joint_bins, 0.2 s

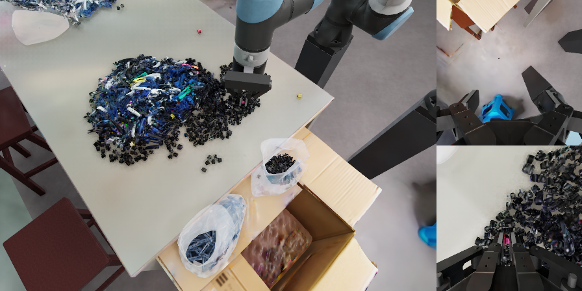R joints -185 -70 93 -113 -90 -45, 617 -173 33, 0 0 -100, 64 -77 0, 7. L joints -205 -114 98 -72 -90 18, 326 247 284, -2 0 -100, -68 -73 1, 85. Camera 938 85 552, -30 -34 -89, -75 66 0

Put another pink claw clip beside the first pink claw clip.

127 126 125 134 129 127 0 128 128 128 128 128 128 255
